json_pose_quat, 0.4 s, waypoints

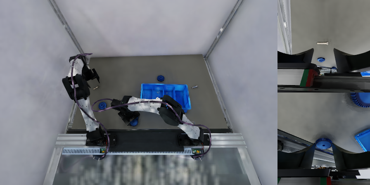R 126 96 25, 0 1 -100, 64 -77 -1, 61. L 433 425 54, 3 0 -100, 53 -85 2, 75. Camera -103 19 855, 48 4 -87, 0 -100 -4
{"right": {"position": [0.126, 0.096, 0.025], "rotation": [0.006, -0.940, -0.342, -0.003], "gripper": 0.061}, "left": {"position": [0.433, 0.425, 0.054], "rotation": [0.005, 0.961, 0.277, 0.012], "gripper": 0.075}}

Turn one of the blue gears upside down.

{"right": {"position": [0.125, 0.090, 0.022], "rotation": [-0.002, -0.940, -0.342, 0.005], "gripper": 0.021}, "left": {"position": [0.426, 0.432, 0.052], "rotation": [0.000, 0.957, 0.291, -0.004]}}
